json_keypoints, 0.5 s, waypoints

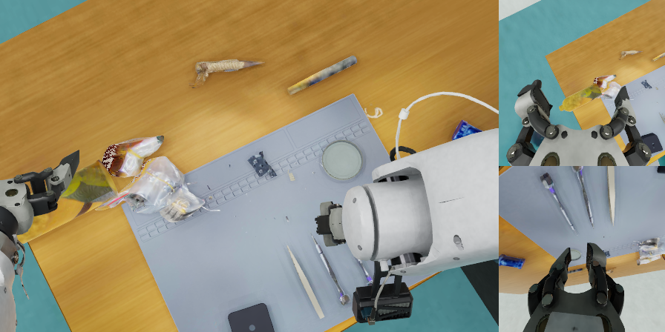R 325 -127 74, 14 5 -99, 5 100 6, 28. L 452 254 215, 79 -10 -61, -15 -99 -3, 121. Camera 224 21 916, 23 -4 -97, -17 -99 0
{"right": {"points": [308.3, -133.4, 192.9, 323.3, -151.6, 72.7, 325.8, -103.2, 75.5]}, "left": {"points": [357.0, 265.9, 287.6, 441.1, 184.2, 212.8, 462.1, 323.2, 216.7]}}

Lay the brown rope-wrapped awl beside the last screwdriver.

{"right": {"points": [385.1, -99.8, 191.8, 402.3, -106.4, 70.7, 429.5, -67.5, 82.4]}}
